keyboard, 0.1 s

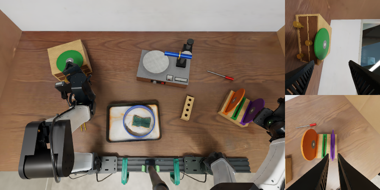R 491 618 134, 34 79 50, 83 -1 -55, 22. L -318 631 349, -53 24 81, -15 -97 18, 82. Camera 786, 0 94 34, 100 0 0

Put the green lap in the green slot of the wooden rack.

R> z2 L> a2 f10 w2
